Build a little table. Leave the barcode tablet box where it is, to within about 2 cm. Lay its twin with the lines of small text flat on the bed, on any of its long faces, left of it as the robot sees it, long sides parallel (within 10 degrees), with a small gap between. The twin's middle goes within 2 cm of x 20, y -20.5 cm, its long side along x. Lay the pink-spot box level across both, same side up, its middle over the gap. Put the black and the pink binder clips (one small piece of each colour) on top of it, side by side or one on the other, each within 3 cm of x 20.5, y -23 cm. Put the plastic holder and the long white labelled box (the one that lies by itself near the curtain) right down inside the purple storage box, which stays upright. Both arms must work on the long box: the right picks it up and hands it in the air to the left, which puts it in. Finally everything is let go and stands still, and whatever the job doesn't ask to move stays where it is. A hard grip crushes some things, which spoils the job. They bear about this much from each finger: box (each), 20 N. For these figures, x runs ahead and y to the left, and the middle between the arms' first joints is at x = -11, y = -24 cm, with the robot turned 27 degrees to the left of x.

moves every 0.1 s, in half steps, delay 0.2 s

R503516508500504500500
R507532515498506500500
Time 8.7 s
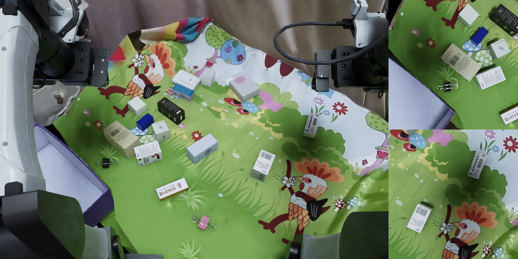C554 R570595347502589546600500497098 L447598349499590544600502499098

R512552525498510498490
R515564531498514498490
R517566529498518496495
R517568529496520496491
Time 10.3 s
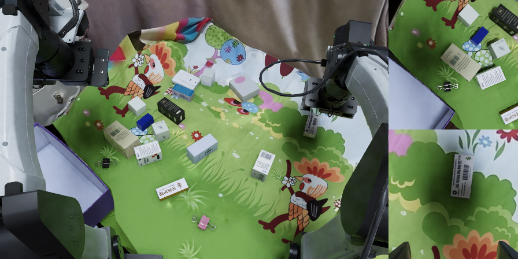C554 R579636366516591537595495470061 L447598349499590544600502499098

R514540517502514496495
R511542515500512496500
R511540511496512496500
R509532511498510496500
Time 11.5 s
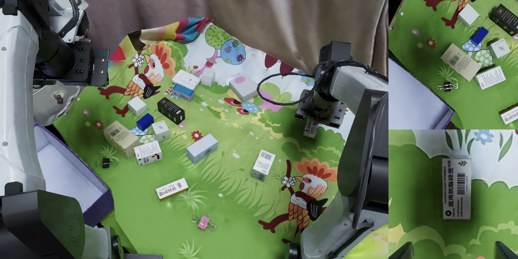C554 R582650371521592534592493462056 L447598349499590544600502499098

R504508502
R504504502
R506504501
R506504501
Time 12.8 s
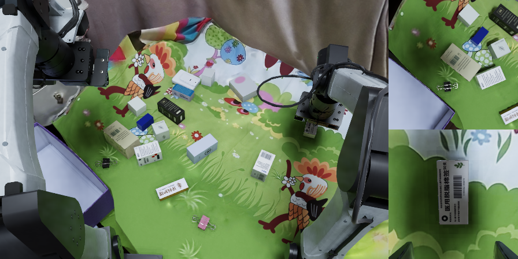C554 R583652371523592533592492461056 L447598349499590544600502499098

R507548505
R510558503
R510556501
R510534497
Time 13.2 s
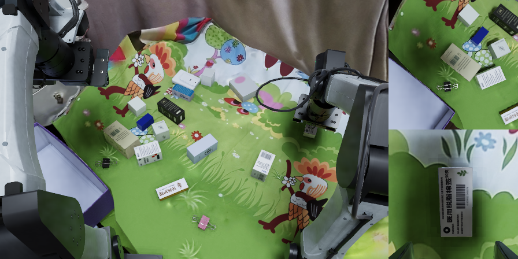C554 R583658374524590536591492460056 L447598349499590544600502499098

R510526499494498499500
R510522503494498499500
R513524505492498499500
R513516509
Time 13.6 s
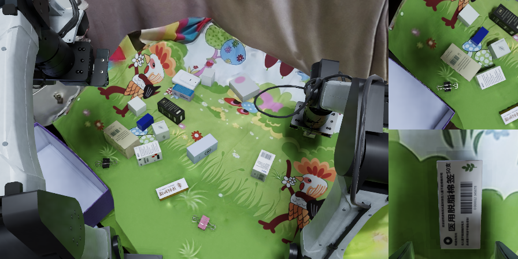C554 R583664373523592533591491461056 L447598349499590544600502499098

R513506515498498500500
R516500519500498500487
R518498520502498500487
R518496522502500500494
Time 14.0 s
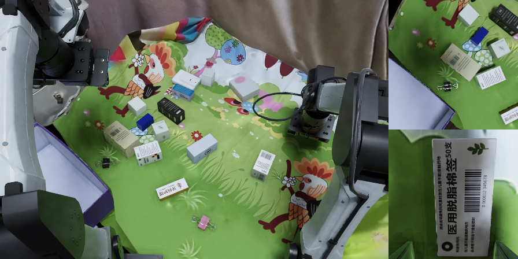C554 R583669372522593529592490461053 L447598349499590544600502499098

R516492523
R514488523
R514486519
R514486519
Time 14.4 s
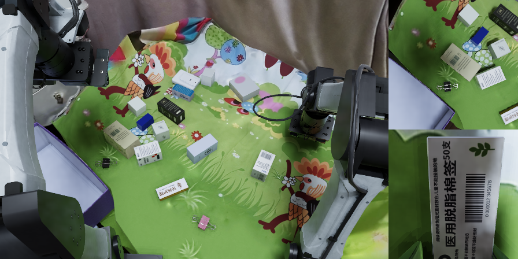C554 R584671372522594527592489461044 L447598349499590544600502499098

R514484519
R514486519
R514486519
R509486515
R505490510
R501494506
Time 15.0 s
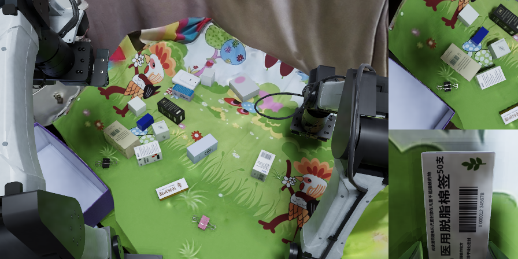C554 R585670374523593528591489461044 L447598349499590544600502499098

hold
hold
hold
hold
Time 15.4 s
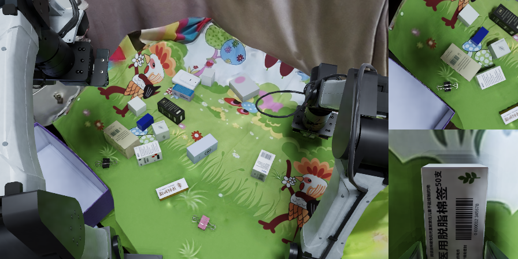C554 R586669375523593529592489461044 L447598349499590544600502499098

hold
hold
hold
R500500498500500500495
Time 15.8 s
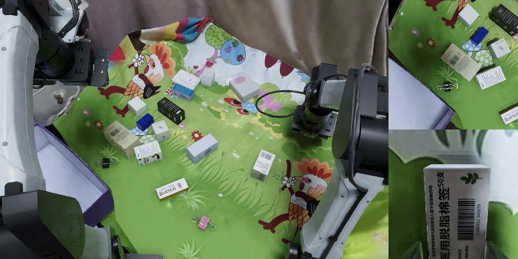C554 R586669375522593529592490461044 L447598349499590544600502499098

R500500498500500500495
R500500498500500500495
R500500498498500500495
R500500500498500500495
R500500500500500500495
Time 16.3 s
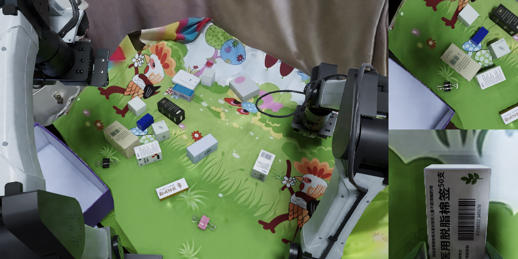C554 R586669375522593529592490461036 L447598349499590544600502499098

R500502500500500500495
R500502500500500500495
R500502500500500500495
hold
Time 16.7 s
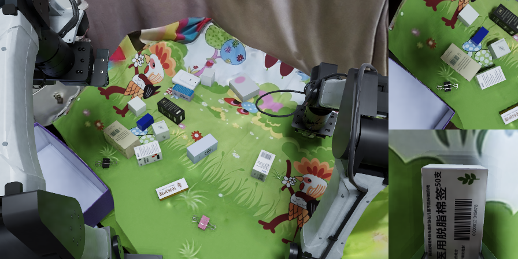C554 R586669375522593529592490461031 L447598349499590544600502499098

R500504500
hold
R500504500500500500495
R500504500500500500495
R500504498500500500495
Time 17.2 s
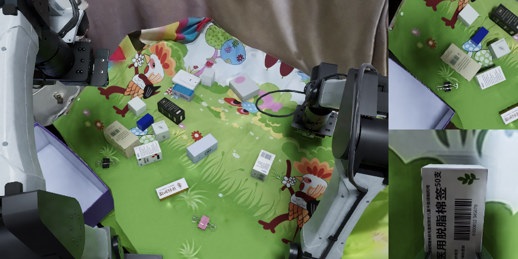C554 R586669375522593529592490461027 L447598349499590544600502499098

R500504498498500500495
R500496498500500500495 L510506503497502494500
R500488498502500498508 L521510508495504490500
R500472498508500497500 L541520514488508481495
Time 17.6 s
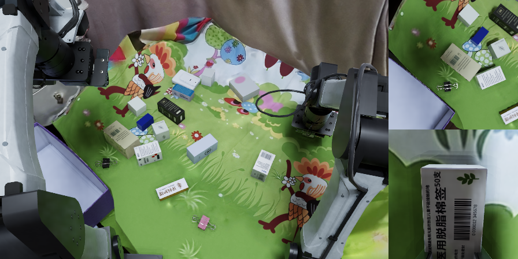C554 R586669375522593529592490461026 L447598349499590544600502499098

R500454498512500495500 L560526521485512471495
R483430494516496501500 L571524526487514467495
R469410489520492504500 L573516527491514465495
R469428487517492506500 L558502521495510472495
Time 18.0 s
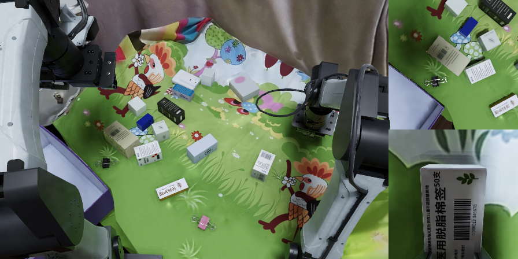C554 R586666376523592533592491461026 L453604352509594534600492496093

R450444481509490513500 L554498517496508474495
R429460472502486520500 L554498517496508474495
R411456472500482526500 L556504519493510472495
R428458485506486522500 L544500516496508478495
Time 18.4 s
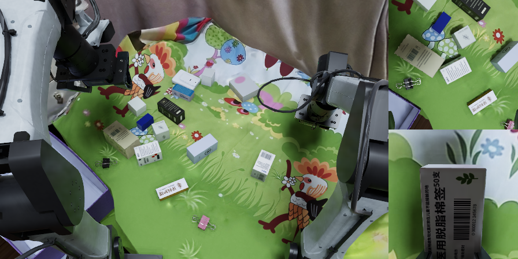C554 R581656374517591538593497464026 L460607354521594528598480492085

R428456487506486526500 L548500516496508476495
R422454483507484530500 L554500517496510474495
R418450483507484530500 L556502519493510472495
R411444488511482531500 L560506521491510471495
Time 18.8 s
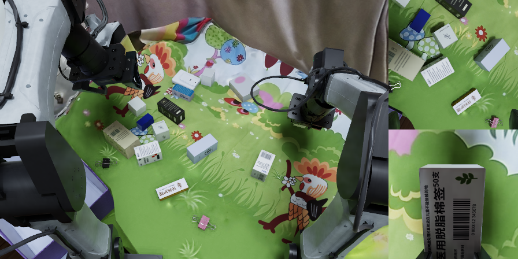C554 R573652371505592538595506470026 L465610356530593523595472491079

R404446485509480535500 L564506522491512469495
R414452486509482533500 L558502519493510470495
R410456484509482533500 L558502519493510470495
R404458479507480533500 L560500519493510470495
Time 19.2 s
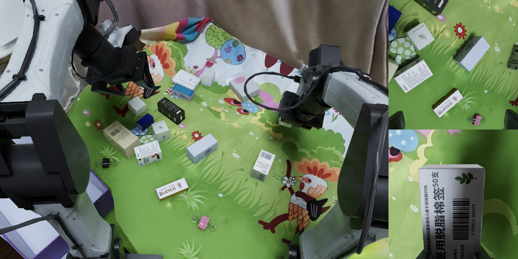C554 R561648368488592539596521479026 L472614359541590514591460489071

R401464473505480534500 L560500521493510470495
R399472467503480536500 L558502521493510470495
R396480463499482536500 L558500521493510470495
R394482462499482536500 L558502521493510470495
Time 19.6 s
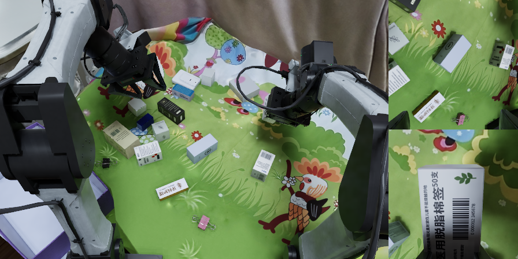C554 R547642366469586540592537491026 L480617361553585505585448488063

R421482469500488526500 L546494516498508476495
R423484467500488526500 L543496514498508476495
R417486468501486528500 L545498514500508476495
R404488461499484530500 L552504515498508476500
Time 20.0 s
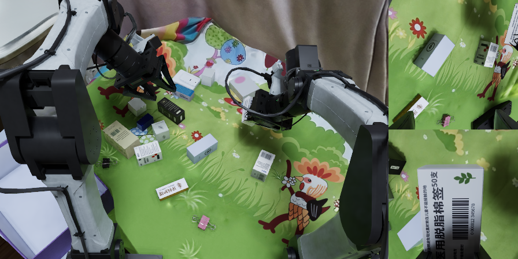C554 R535641364455581537587549498026 L486620363561580499579440489056

R422490463498488524500 L545502514500508480500
R430490464496490522500 L543506508499506484500
R439490468498492520500 L539508506501502488500
R439492468498492520500 L536512503499502490500
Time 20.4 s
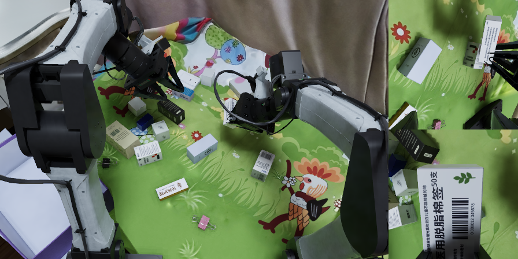C554 R524641361445576535582558504026 L490622365565576496575435488053

R447492469496492518500 L532514497495500490500
R455492470495494514500 L528510497495500490500
R463492473497494512500 L526508496495500492500
R474496474497496510500 L522504496497500492500
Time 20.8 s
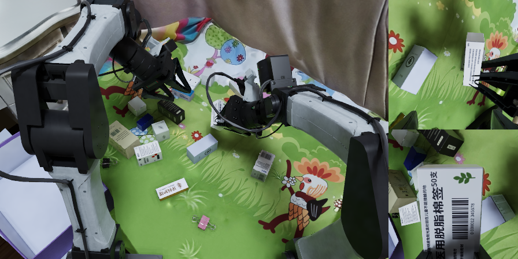C554 R516641359438571533577564507026 L494624366566575497574434486053

R476494476497496508500 L520504496497500492500
R474494476499494508500 L518504496497500492500
R472494477499494510500 L520502496497502492500
R472496477499494510500 L522502494499502492500
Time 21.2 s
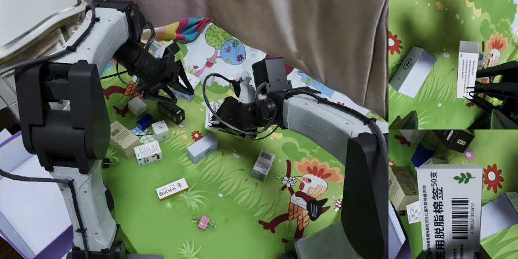C554 R513641358435569531575566508026 L496626366566575496574434487053

R476496476497494508500 L522502496499502492500
R480496476497496506500 L518500494497502492500
R486496479497496506500 L516496495499500492500
R488496481498496504500 L514496495499500492500
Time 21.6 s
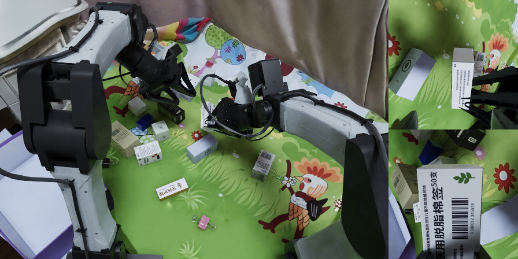C554 R510641358433568531573568509026 L497627366567575496574434487053

R490496481 L514494495497500492500
R490496481 L514490495499502492500
R493494485 L514490495499502492500
R495494492 L512492495499502494500
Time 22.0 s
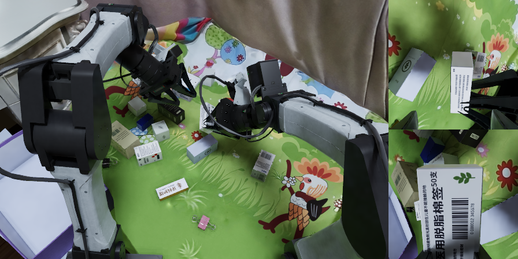C554 R510641357432567530572569509026 L497628366567574496573433488053

R498496496 L506494497
L504496498
hold
hold
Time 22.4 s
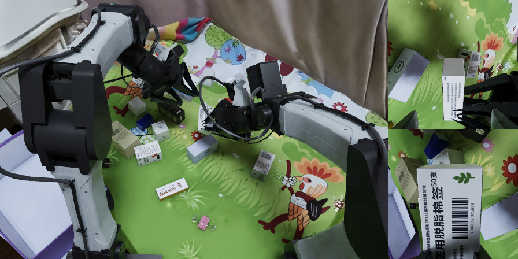C554 R509640356431566529571570510026 L499627366569572495571431487053

hold
L510512499
L522526500502500498500
L532536499
L532534495
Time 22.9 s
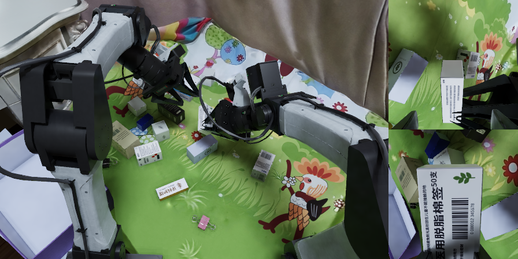C554 R509640355431566529571570510026 L500628366569572496571431487053

L528524495
L522518498498498498495
L518514498500498498495
L514512501
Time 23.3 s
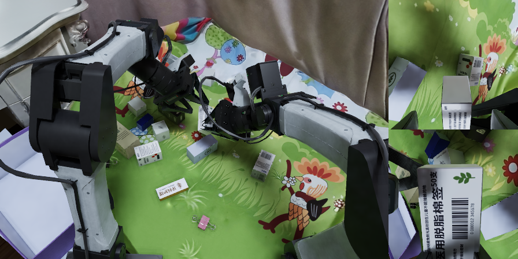C554 R509640355431566529571570510026 L505635365570571495570430486052

L512510499
L512508501500498500495
L512510501500498500495
L510510499
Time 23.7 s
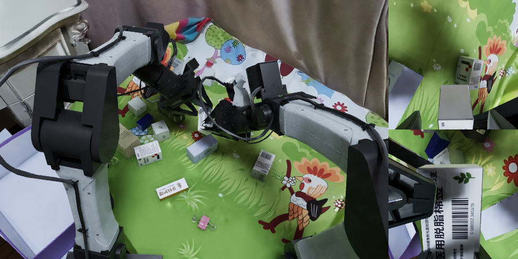C554 R509640355431566529571570510026 L508637365570571495570430486047

L506508499500498502495
L502504502500498502495
L500502502502500502495
L498502504502500502495
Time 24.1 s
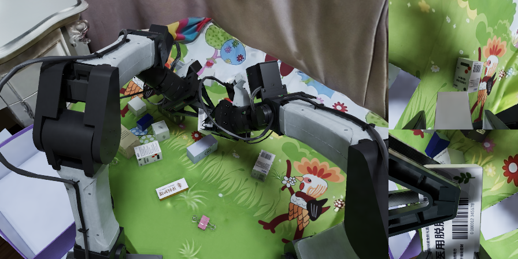C554 R509640355431566529571570510026 L510638365570571495570430487040

L498502504502500502495
L498502504502500502495
L498502504502500502495
L498502504502500502495
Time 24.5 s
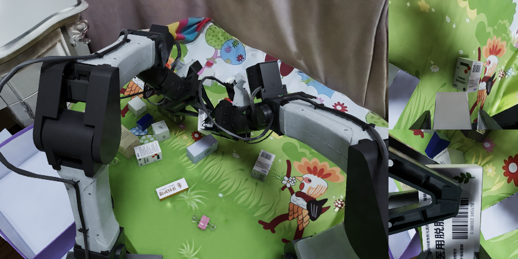C554 R509640355431566529571570510026 L510638365570571495570430487033

L498504502502500502495
L498504502502500502495
L500504500500500502495
L500504498500500500495
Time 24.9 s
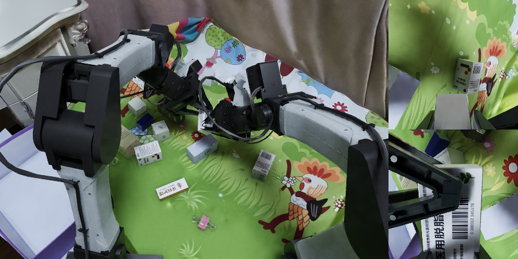C554 R509640355431566529571570510026 L510638365570571496570430486026

L500502498500500500495
L500502498498500500495
L502500498498500500495
L502500498500500500495
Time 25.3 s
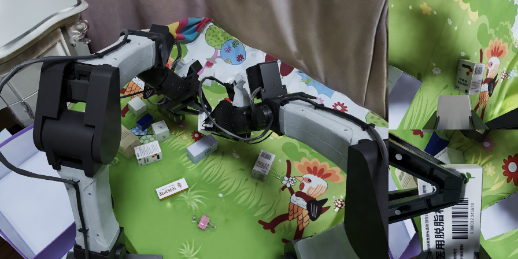C554 R509640355431566529571570510026 L510639366570571496570430486019

L500500498500500500495
L500502498498500500495
L502500500500500500495
L502500500500500500508
